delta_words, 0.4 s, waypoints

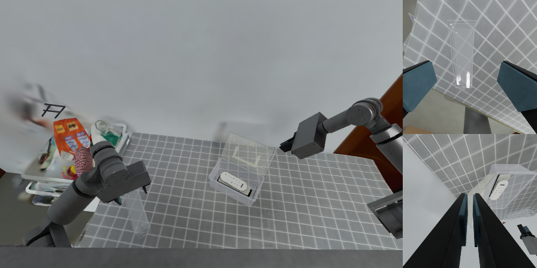R 318 572 443, -42 88 23, -49 -1 -87, 6. L -244 650 291, -4 100 6, 88 0 47, 82. Base. Camera 782, 0 75 66, 100 0 0

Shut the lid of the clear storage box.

R right 28 down 13 away 4 tipaway 2 tipleft 2 close 1 L right 0 close 1 B500500499
